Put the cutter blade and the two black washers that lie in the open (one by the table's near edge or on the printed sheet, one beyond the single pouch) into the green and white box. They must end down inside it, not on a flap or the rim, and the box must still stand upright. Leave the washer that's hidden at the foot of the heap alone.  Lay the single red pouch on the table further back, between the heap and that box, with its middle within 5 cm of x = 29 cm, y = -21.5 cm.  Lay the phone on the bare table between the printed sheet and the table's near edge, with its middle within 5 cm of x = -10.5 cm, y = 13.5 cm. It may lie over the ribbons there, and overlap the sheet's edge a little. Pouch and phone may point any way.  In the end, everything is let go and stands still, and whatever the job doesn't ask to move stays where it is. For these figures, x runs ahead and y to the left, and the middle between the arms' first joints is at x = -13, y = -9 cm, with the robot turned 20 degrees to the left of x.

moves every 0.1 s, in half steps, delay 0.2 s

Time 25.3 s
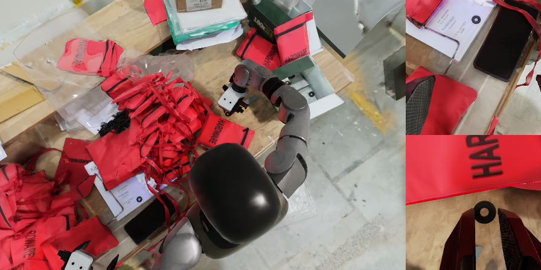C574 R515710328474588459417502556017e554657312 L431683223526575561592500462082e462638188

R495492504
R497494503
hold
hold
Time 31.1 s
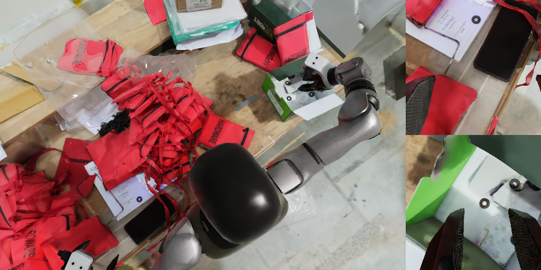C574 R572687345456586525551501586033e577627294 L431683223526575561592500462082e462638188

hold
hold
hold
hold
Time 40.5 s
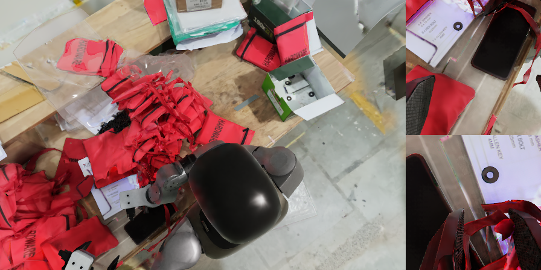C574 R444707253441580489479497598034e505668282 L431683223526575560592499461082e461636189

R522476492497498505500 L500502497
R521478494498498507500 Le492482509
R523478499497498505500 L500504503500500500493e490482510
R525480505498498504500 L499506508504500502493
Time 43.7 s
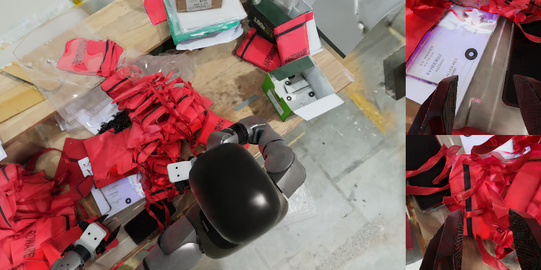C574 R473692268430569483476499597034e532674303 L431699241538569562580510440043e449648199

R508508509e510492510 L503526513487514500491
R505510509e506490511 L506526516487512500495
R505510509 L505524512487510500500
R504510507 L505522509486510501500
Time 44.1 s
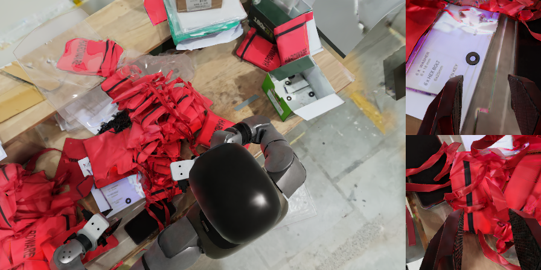C574 R475692269430569483477500597034e534674303 L431703245542571556575508435035e447650202

R502510509 L503518513488510502500
R504508507 L505518512488510502500
R502508506 L505516512488510502500
R501504504 L503514510490508500500
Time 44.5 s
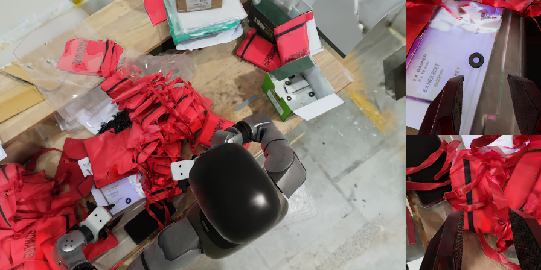C574 R475693269430569483477500597034e535673304 L431706248543574551572505431035e445653205

L502512509491508502500
L501510504493506501500
L501508504493506504500
L499506506494506502500
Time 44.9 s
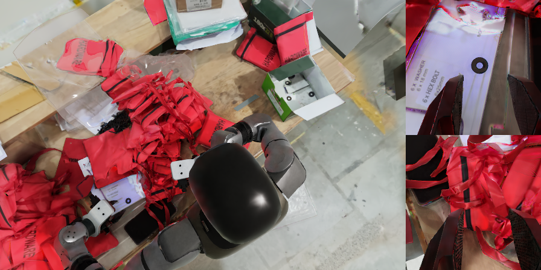C574 R475693270431570484478500597034e535673304 L432708250545576546570502428035e444654207

Re500490510 L499506506493506504500
Re500488510 L499504508495506504500e492492512
L499506506493504504500
R499498496 L499502506495504504500
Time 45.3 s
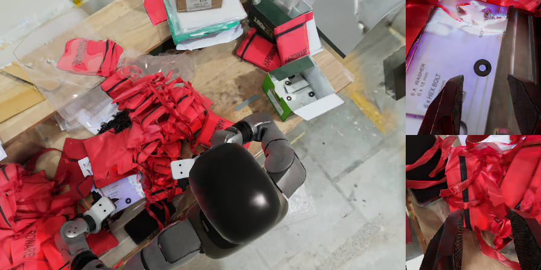C574 R475694271431571485479500598034e535672305 L432710251546578543568500427035e444655208

L499502508
L498500507497504503500
L496502508497506505500
L497504505495506504500
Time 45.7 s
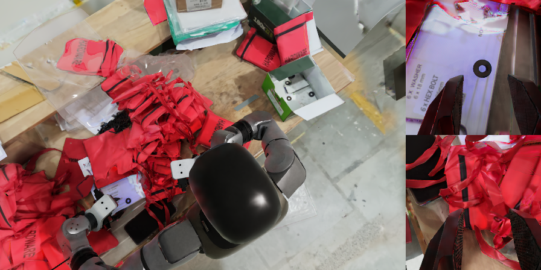C574 R475694270431570485478500598034e535672305 L432710252546579542568500426035e443655209

L498504504495506504500
L498504507495504504500
L498504504495504504500
L498502507495504504500
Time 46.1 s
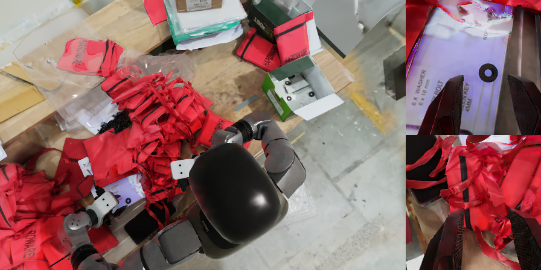C574 R475693270431570484478500598034e535672305 L432711253546580539566499425035e443656210

L498500504
hold
hold
L497496503
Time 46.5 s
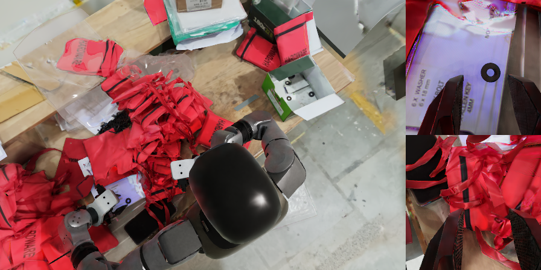C574 R475693270431570484478500598034e535672305 L432712254546581538566498425035e442656211

L497496503
hold
hold
hold
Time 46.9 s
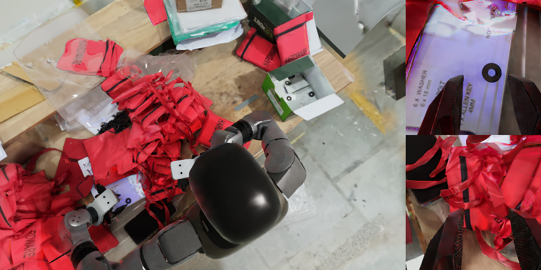C574 R475693270431570484478500598034e535672305 L432712254545581538565499424035e442656211

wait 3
L490506500498502501500
L478512502497504503500
L473516502
L476524493494504502500
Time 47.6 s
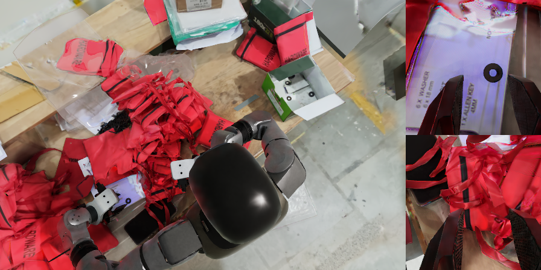C574 R475693270431570484478500598034e535672305 L430712255545581537564500423035e442657213

L478526492494504502500
L486526493
L494524489
L501518492
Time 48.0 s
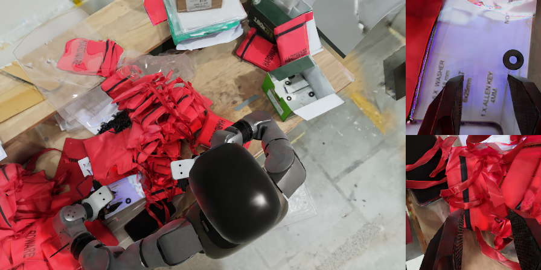C574 R475693270431570484478500598034e535672305 L426715256544583535562500422035e441661218

L502512496
L507506499
L511504501500498500500
L520502502500494500500e498474473
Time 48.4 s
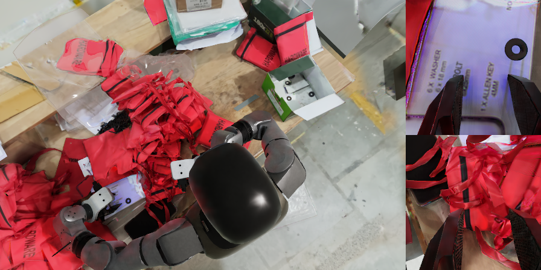C574 R475693270431570484478500598034e535672305 L426717255544583533562498422035e441662219

L527502504502492499500e500470469
L527502504502496496500
L526504507503494495500
L522502505502494496500
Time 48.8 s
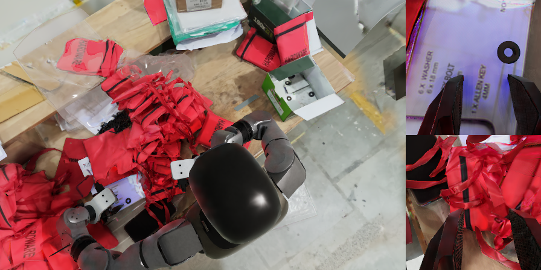C574 R475693270431570484478500598034e535672305 L429717254542584534564499423035e441659216

L523502502500494497500
L522502505500494497500
L521502504502494499500
L517502502502494499500
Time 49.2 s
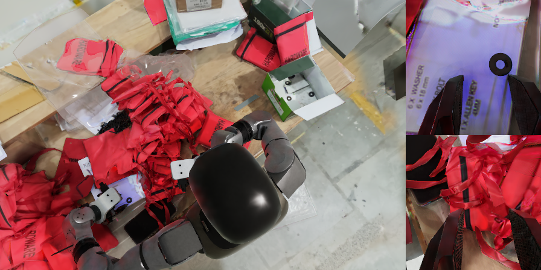C574 R475693270431570484478500598034e535672305 L432717255542584536566499425035e442656213

L514502501
L513502503
L508494501
L506486501
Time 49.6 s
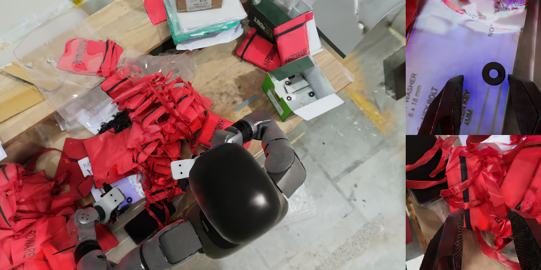C574 R475693270431570484478500598034e535672305 L434717255541584537568500426035e442654211

L501472502
L501464504
L501474504
L502486506
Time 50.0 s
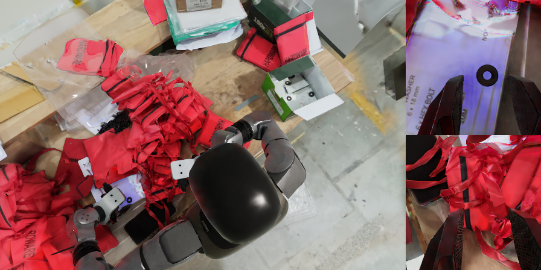C574 R475693270431570484478500598034e535672305 L434714254541584536568498426035e442651210

L501496507
L500498503
hold
hold
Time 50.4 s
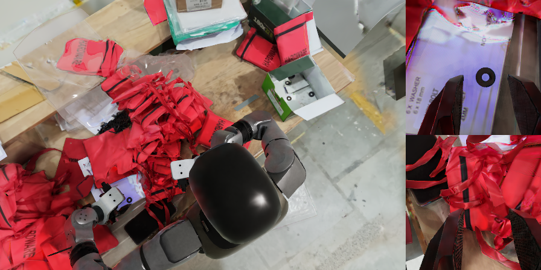C574 R475693270431570484478500598034e535672305 L435712255541584536568498426035e442649210

hold
hold
hold
hold
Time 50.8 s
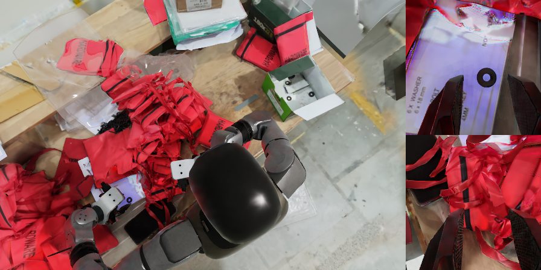C574 R475693270431570484478500598034e535672305 L435712255541583537568499427035e442649210

L488502505500494500486
L478504508500492500486
L468504511497488500492
L471506506497490500500
L472508500496492501500
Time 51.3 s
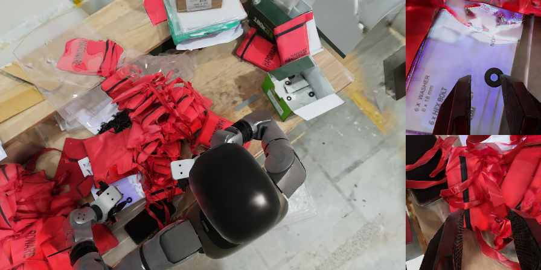C574 R475693270431570484478500598034e535672305 L432712257540582540571500430021e442651211

L476510499496492501500
L476510502496494501500
L479510499496494501500
L480510498496494501500
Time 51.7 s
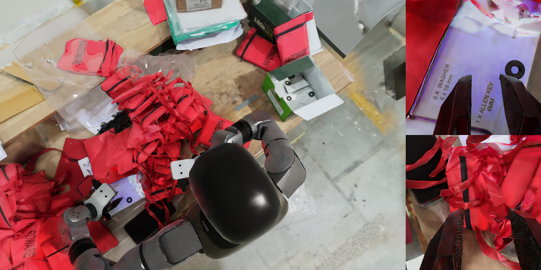C574 R475693270431570484478500598034e535672305 L427713258538583541574500433021e441654213

L482508497496494501500
L484508500
L487508500497496500500
L489508499
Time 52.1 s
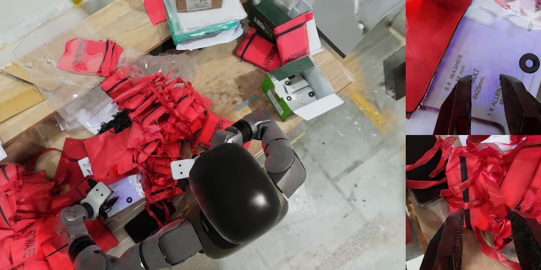C574 R475693270431570484478500598034e535672305 L424713259536583542577500436021e441656215

L492508499497498500500
L492510499
L492510499496498501500
L494508499
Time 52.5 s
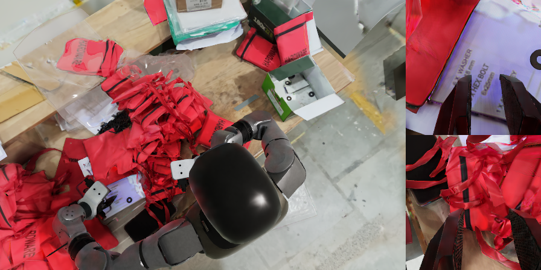C574 R475693270431570484478500598034e535672305 L422714259535583543578499438021e441658217

L494508499
L494508499497498500500
L494508499
L496506498
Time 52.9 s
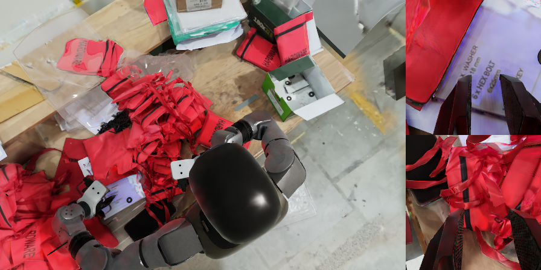C574 R475693270431570484478500598034e535672305 L421715260534584543579499439021e440659218

L500508500
L500510497
L503512497
L502510499
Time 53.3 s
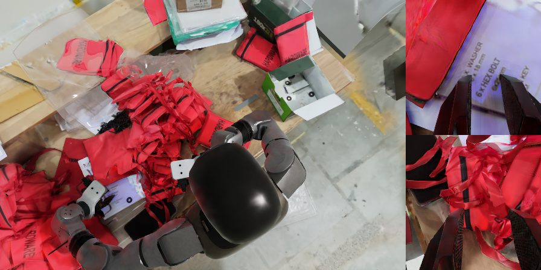C574 R475693270431570484478500598034e535672305 L420716260534584543580499439021e440660219

L502510499
L502510499
L503508497
L503506497
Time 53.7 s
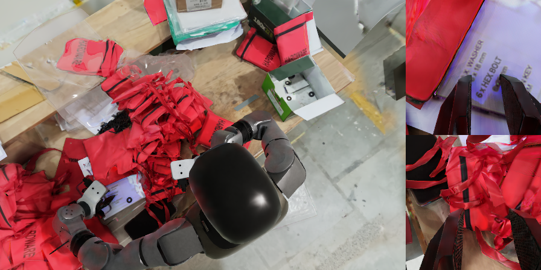C574 R475693270431570484478500598034e535672305 L420717260534584543580499439021e440661220

L503506497
L503506497
L503506497
L504506499
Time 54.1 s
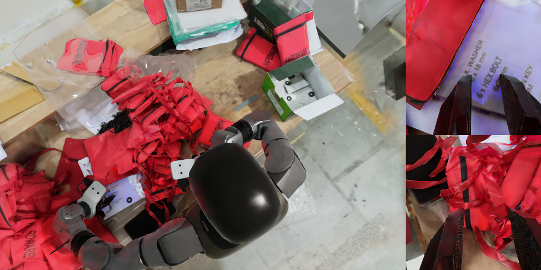C574 R475693270431570484478500598034e535672305 L420717260534584543579500439021e440661220

L504504499
L504504499
L503508497
L502512499
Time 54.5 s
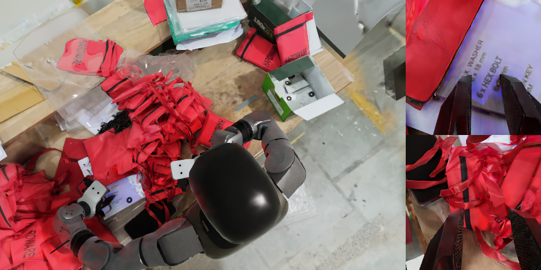C574 R475693270431570484478500598034e535672305 L420717260534584543579499439021e440661220

L506512498
L512512498499498498500
L517510499499494498500
L521510501497494497500
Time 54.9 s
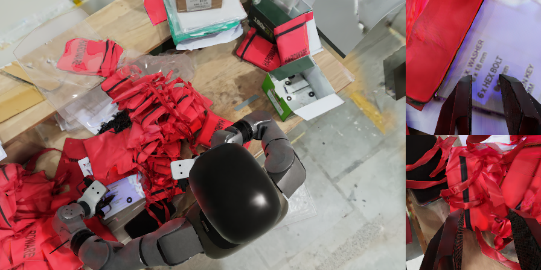C574 R475693270431570484478500598034e535672305 L420718260533584543578501438020e440661220

L524510501496496495500
L526510500498498494500
L528510500499498493500
L530510499499500493500
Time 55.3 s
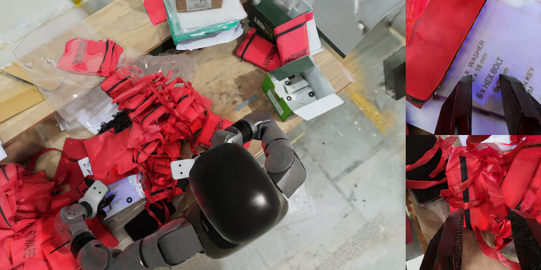C574 R475693270431570484478500598034e535672305 L420718260529585544581502442020e441659217

L530512499498500491500
L525512495496498493500
L523510494495498494500
L523512494495500494500
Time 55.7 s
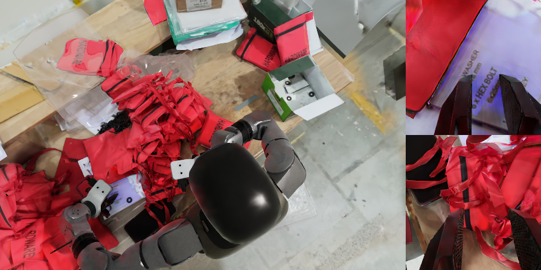C574 R475693270431570484478500598034e535672305 L422718261529584545582502443020e441658215

L526512494496500493500
L526512494496500493500
L528510493496500493500
L528512493496500493500
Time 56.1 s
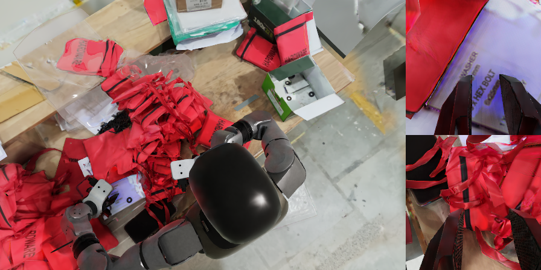C574 R475693270431570484478500598034e535672305 L423718261528585546583503444020e441657214

L529510494496500493500
L519510492495498494500
L521510491496500493500
L524512491496500493500
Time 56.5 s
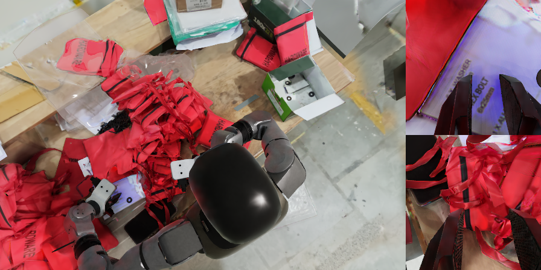C574 R475693270431570484478500598034e535672305 L425718262528584546583503445020e441656213

L524510491496500493500
L521510491495500494500
L518512490496502493500
L517512489495502494500
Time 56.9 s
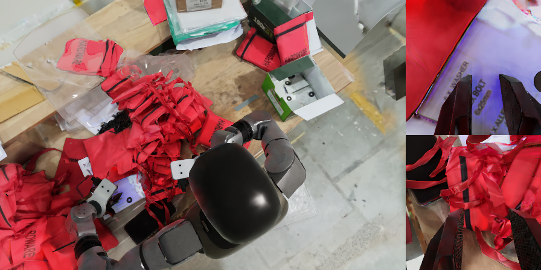C574 R475693270431570484478500598034e535672305 L426717262527584547584503445020e441655213

L517512489495502494500
L515510490495500494500
L515510490495500494500
L515510490495500494500
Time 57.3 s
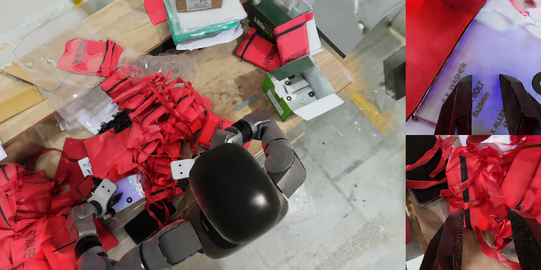C574 R475693270431570484478500598034e535672305 L426718262528584547584503445020e441655213

L514512489495502494500
R508502504 L511500491495502494500
R514502507502498499500 L506490495496502493500
R519502510 L502480499495500494500
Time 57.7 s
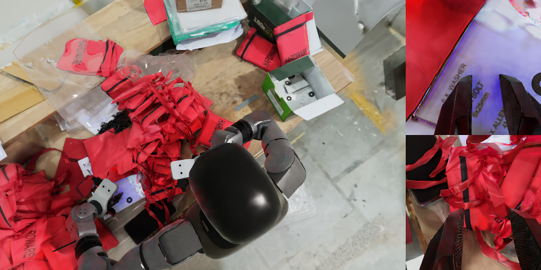C574 R475694270431570484478500598034e536671306 L426717262528584546584502445020e441655213

R514500507 L494480502
R519502510500498497500 L495476504
R523502515 L504478502
R528504518502500496500 L507476499
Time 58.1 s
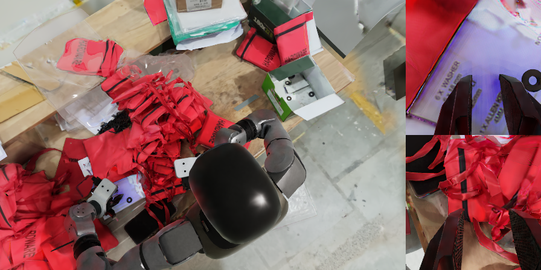C574 R478694271431571484477499597034e539671306 L427716261531585543583497445020e441653212

R527502517 L508476501503498503500
R527500517500498497500 L507476502
R519500513e526484510 L504480505
R517498514e526480510 L508484504
